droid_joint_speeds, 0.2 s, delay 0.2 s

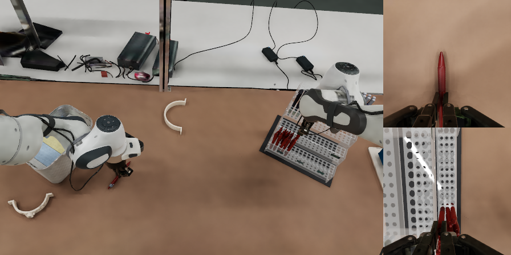R joints -5 19 3 -111 -2 130 121, 619 -541 177, 0 -1 -100, -85 52 0, 9. L joints -14 39 -23 -110 26 142 -21, 507 168 15, 0 1 -100, -53 -85 -1, 9. Camera -10 -6 1097, 57 -9 -82, -3 -100 9

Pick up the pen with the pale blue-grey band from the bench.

[0.00, -0.01, 0.00, 0.00, 0.00, 0.00, 0.00, 1.00, 0.00, 0.00, 0.00, 0.00, 0.00, 0.00, 0.00, 1.00]
